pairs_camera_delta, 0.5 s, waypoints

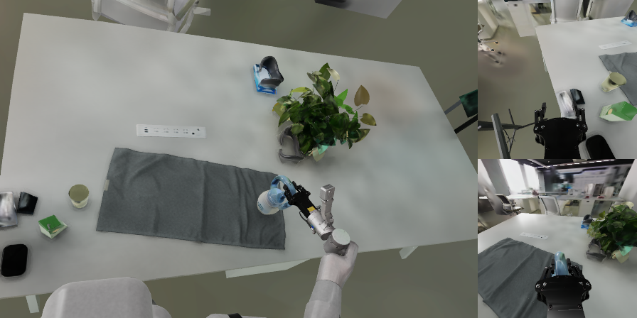R 188 103 1248, -50 -67 54, 84 -24 49, 31. L -747 131 983, -13 -40 91, 95 23 23, 70. Camera 1236, 34 -47 -82

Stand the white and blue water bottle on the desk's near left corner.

R: position x=+5 y=-8 z=-13 rotation rx=+0.3 ry=+0.2 rz=-0.1 grip=-31
